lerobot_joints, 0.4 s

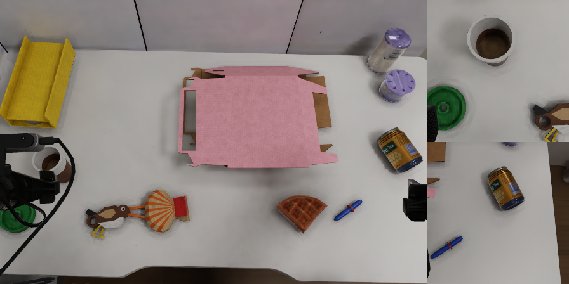R joints -4 38 -52 -11 68 -4, 179 -356 321, 62 -19 -76, -2 -97 23, 95. L joints 9 53 -38 -3 51 9, 216 337 215, 46 5 -89, 4 -100 -4, 91. Camera 10 5 863, 40 -1 -91, 0 -100 1
{"right_j1.pos": -3.7, "right_j2.pos": 37.7, "right_j3.pos": -51.5, "right_j4.pos": -11.3, "right_j5.pos": 67.6, "right_j6.pos": -3.7, "right_grip.pos": 95, "left_j1.pos": 9.4, "left_j2.pos": 53.1, "left_j3.pos": -37.7, "left_j4.pos": -3.4, "left_j5.pos": 50.6, "left_j6.pos": 8.9, "left_grip.pos": 91}

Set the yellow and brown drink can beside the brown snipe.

{"right_j1.pos": -5.9, "right_j2.pos": 57.6, "right_j3.pos": -61.3, "right_j4.pos": -11.5, "right_j5.pos": 67.9, "right_j6.pos": -10.6, "right_grip.pos": 94, "left_j1.pos": 11.3, "left_j2.pos": 74.0, "left_j3.pos": -44.2, "left_j4.pos": -5.3, "left_j5.pos": 44.0, "left_j6.pos": 12.9, "left_grip.pos": 90}
